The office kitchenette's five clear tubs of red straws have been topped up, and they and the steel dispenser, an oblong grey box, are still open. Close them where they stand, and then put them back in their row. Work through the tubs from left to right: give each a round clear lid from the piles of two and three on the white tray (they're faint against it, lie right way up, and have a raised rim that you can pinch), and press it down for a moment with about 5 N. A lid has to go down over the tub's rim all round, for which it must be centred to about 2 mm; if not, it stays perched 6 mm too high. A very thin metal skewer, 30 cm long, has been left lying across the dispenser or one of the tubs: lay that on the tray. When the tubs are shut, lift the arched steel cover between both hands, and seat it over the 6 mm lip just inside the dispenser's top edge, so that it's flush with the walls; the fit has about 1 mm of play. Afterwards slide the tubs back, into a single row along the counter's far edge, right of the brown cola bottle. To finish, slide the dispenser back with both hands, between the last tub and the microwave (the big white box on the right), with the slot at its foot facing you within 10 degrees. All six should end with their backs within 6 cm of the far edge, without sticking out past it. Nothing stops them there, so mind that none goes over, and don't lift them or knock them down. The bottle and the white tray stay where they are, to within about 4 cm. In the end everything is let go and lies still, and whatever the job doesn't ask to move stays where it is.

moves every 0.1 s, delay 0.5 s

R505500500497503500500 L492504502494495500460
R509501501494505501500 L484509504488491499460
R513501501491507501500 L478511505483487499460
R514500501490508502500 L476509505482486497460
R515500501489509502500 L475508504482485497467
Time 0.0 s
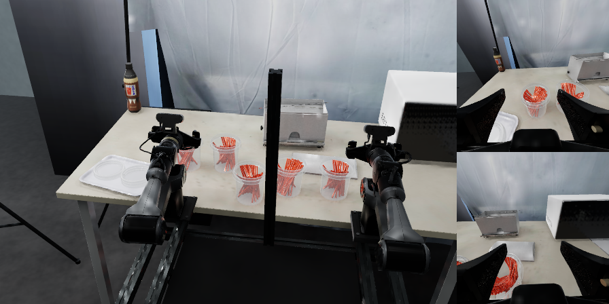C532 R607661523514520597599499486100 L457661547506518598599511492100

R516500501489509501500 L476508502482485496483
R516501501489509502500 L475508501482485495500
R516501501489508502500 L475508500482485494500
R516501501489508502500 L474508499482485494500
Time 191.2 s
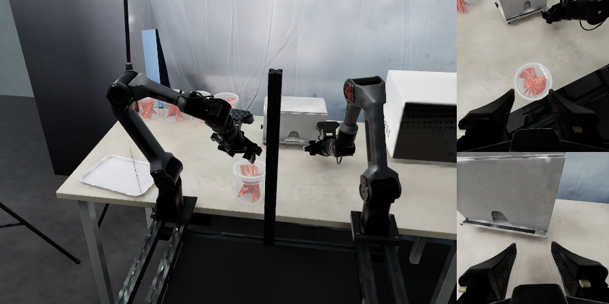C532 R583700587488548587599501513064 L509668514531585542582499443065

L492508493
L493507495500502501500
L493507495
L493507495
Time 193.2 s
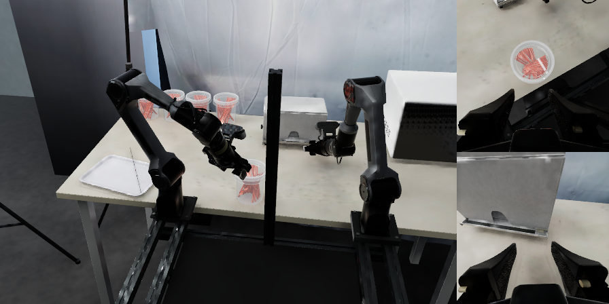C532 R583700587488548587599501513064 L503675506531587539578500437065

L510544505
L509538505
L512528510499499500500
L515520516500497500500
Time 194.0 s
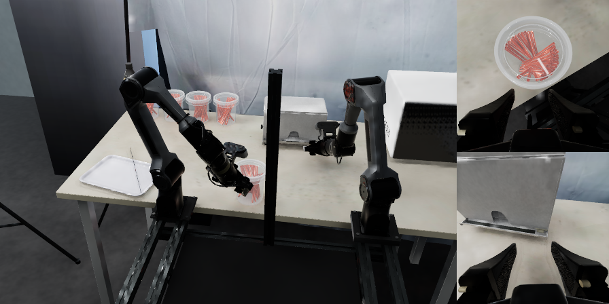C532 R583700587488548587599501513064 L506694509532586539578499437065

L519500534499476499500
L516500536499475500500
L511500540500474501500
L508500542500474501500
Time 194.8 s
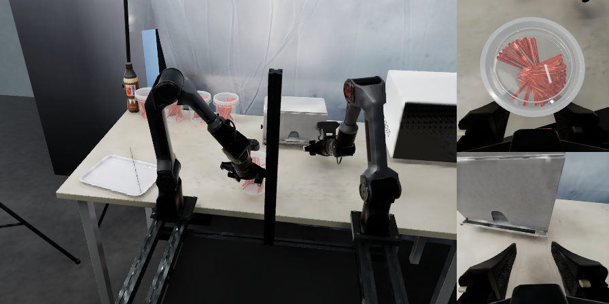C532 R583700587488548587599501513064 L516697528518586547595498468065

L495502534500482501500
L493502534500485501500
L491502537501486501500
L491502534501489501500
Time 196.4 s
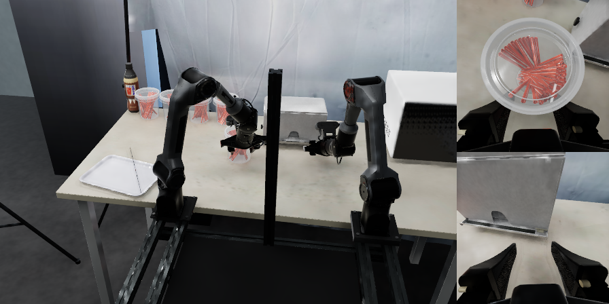C532 R583700587488548587599501513064 L508697576493584554599499515065

L501500538500510499500
L503500541500509498500
L504500535500507498500
L506500537500508496500
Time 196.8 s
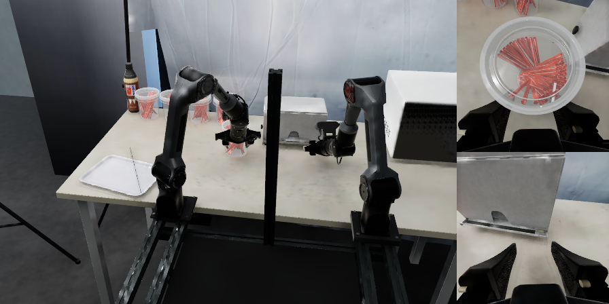C532 R583700587488548587599501513064 L504697588498583555600500504065

L509500540500508495500
L509499537501508495500
L512498538501509492500
L515498540500509489500
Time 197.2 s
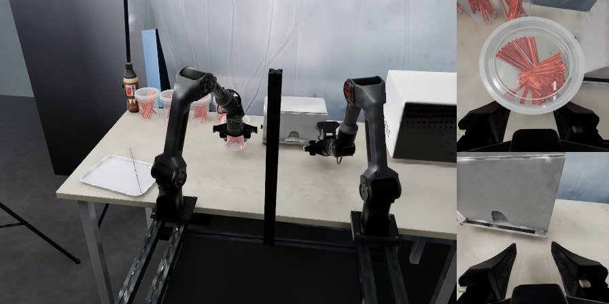C532 R583700587488548587599501513064 L504698600504584555600500493065

L514498537500509490500
L516498538501508488500
L518498540501507486500
L516499535500506487500
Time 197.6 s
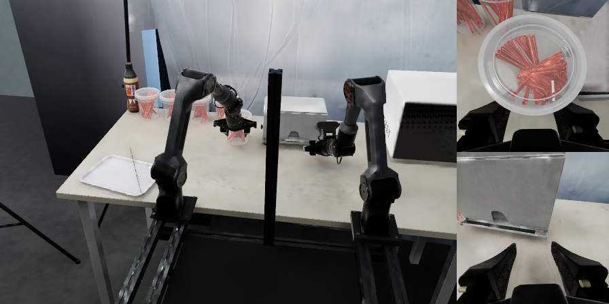C532 R583700587488548587599501513064 L506698610511584553599496485065

L516499535500504488500
L516499533499503490500
L515499531500503491500
L512499527500502493500
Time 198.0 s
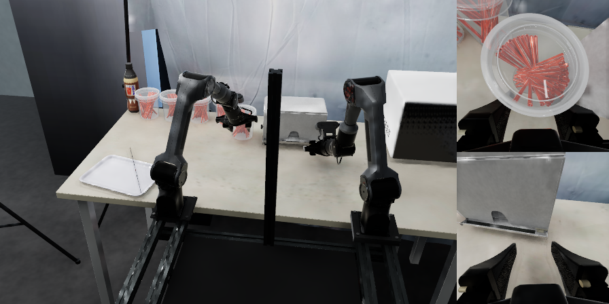C532 R583700587488548587599501513064 L512698622527582550596483476065

L508499523500501495500
L506499520500500496500
L505498517500499497500
L503498513
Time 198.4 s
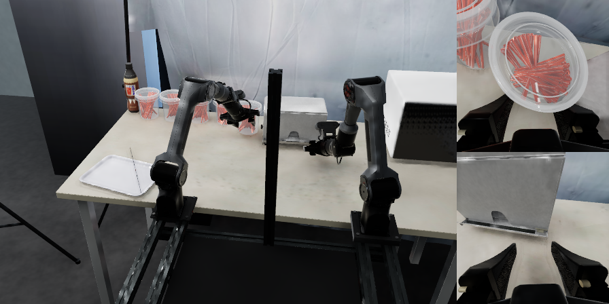C532 R583700587488548587599501513064 L517699632539579548592472472065

L501498511
L501499511
L501499512
L501499512
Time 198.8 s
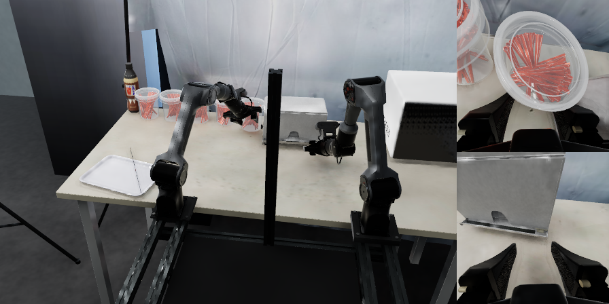C532 R583700587488548587599501513064 L520699638543577547590468470065

L501499511
L499499508
L498499506
L498499504
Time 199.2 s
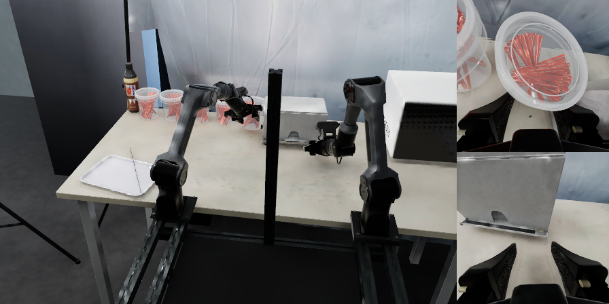C532 R583700587488548587599501513064 L521699641543577547590468471065

L498499504
L498498504
L498499504
L498499504
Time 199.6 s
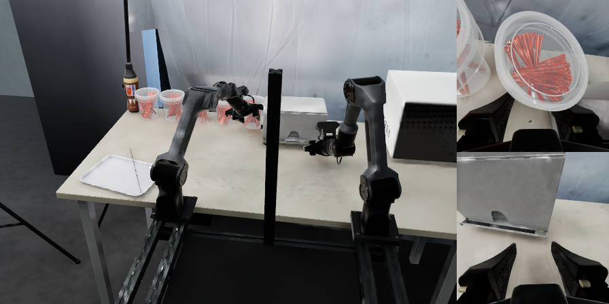C532 R583700587488548587599501513064 L522699643543577547590468471065

L499499503
hold
hold
hold
hold
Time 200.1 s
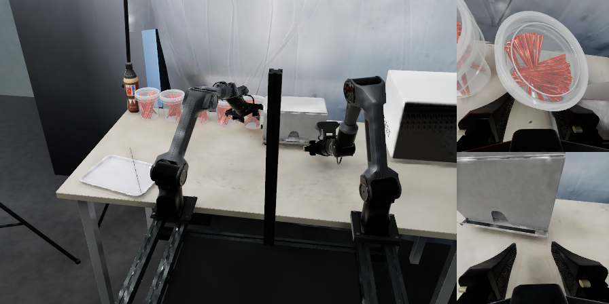C532 R583700587488548587599501513064 L521699643543577547590468471065

R501500500500500500460 L494496489504499502500
R501500500500500500460 L488493479508497505500
R500500500500500500460 L483492472514496508500
R500500500501500500470 L483490472518497509500
R500500500501500500483 L485491470520500510500
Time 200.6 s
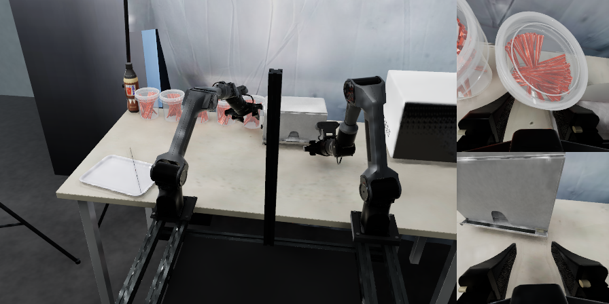C532 R583700587488548587599501513064 L521699644543577548590468471065

L485493468520501511500
L488494467521503510500
L492493466522505508500
L501492464521508504500
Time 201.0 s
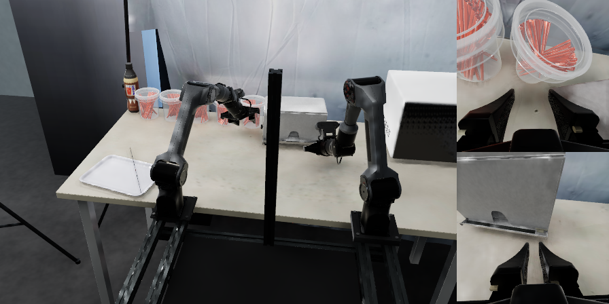C532 R583700587488548587599501513001 L515699635535575555593475474065

L507490463520510502500
L515489463519511499500
L519488464518512498500
L524488465516513496500
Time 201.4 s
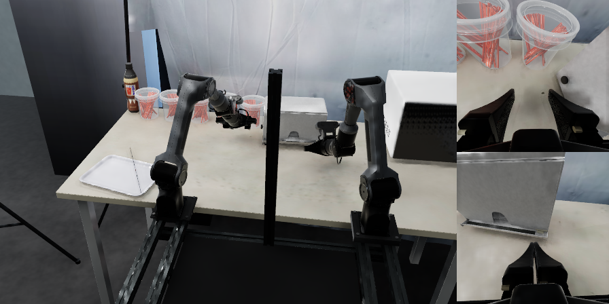C532 R583700588488547588599501513000 L510700624528567569595492469065

L527488465514514495500
L530489466512514494500
L532491467510513493500
L523493476507509495500
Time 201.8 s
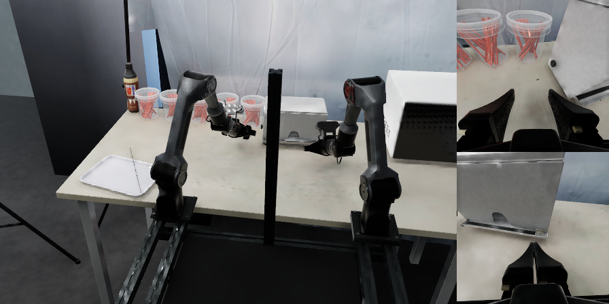C532 R583699588488547588599501513000 L512699612534554577591500459065

L522498480505508496500
L521502482503507497500
L521503482503507497500
L516503485502506497500
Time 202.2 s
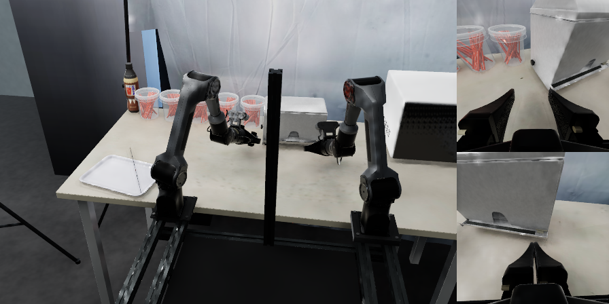C532 R583700588488547588599501513000 L520697602547542577585501447065

L514503488501504498500
L513504490501503499500
L514504491501503499500
L513502493501502499500
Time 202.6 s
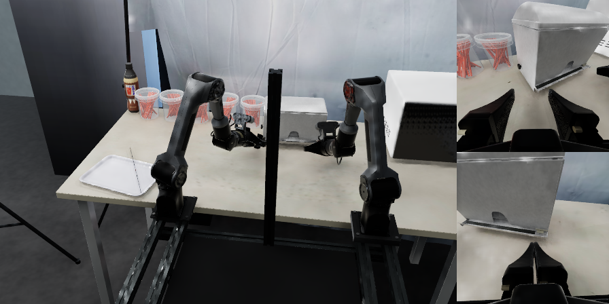C532 R583700588488547588599501513000 L526696598554537576582500442065

L512500496502502498500
L512499496502502498500
L511500496502502498500
L510499496
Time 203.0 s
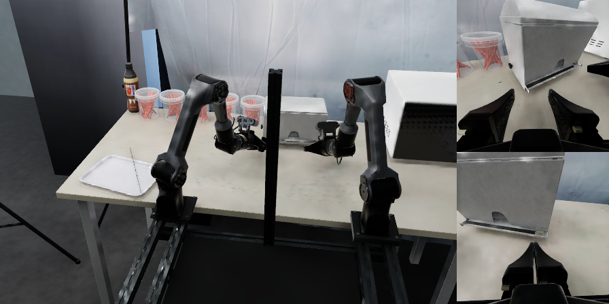C532 R583700588488547588599501513000 L530698595557537574579500439065

L507498497
L505497498
L503497498
L503497498
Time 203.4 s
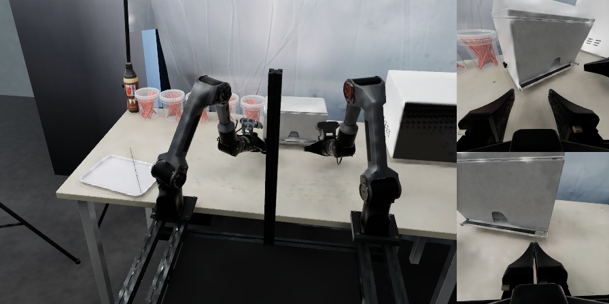C532 R583700588488547588599501513000 L533699594558536573579499438065

L503497498
L503497498
L503498498
L501499499
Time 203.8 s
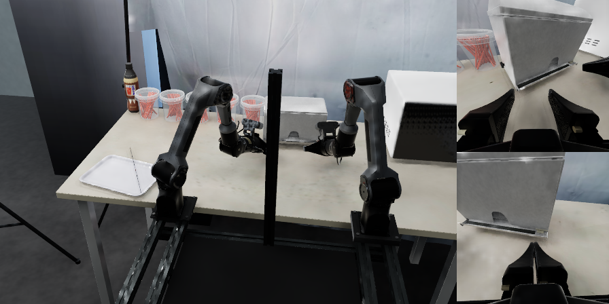C532 R583700588488547588599501513000 L534699594558536573579499438065

hold
hold
hold
hold
R502500507 L500501506500500500460
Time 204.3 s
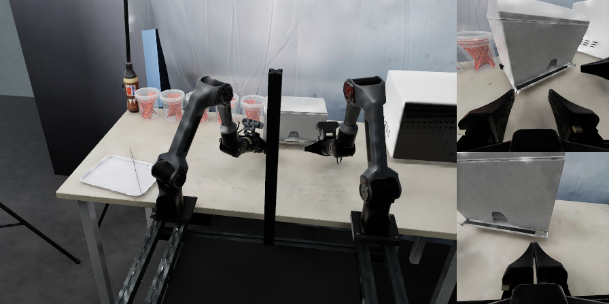C532 R583700588488547588599501513000 L535698593559534573578499438065

R503500514 L501501513500499501460
R505499521 L503501518500499501460
R506498523 L502501520500499501469
R506499521 L501502519499500501482
R505499519 L501503517
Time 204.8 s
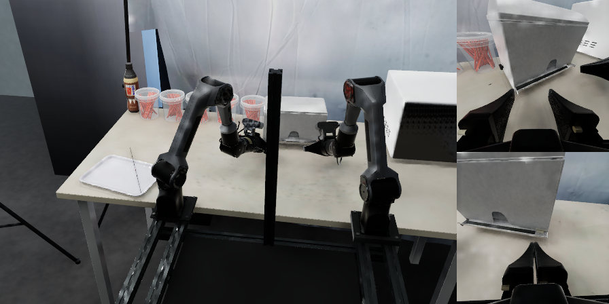C532 R583700588488547587599501513000 L535698594559534573578499438051

R502500516 L500502520
R500500514 L499502524
R498499513499501500500 L499502533
R495499513499502500500 L498502540
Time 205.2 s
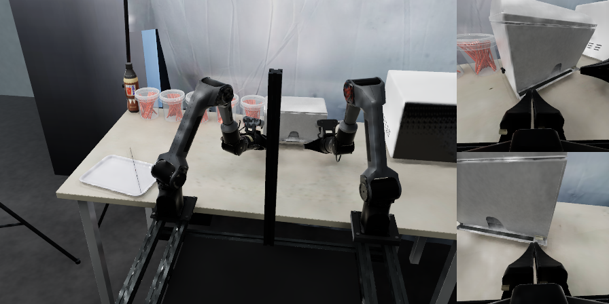C532 R584700594488546588599501514000 L536698600558532575579499439000

R495499511 L498500535
R496499512500502500500 L499499536500499501500
R497499514500502499500 L502499539
R498499513 L502500533
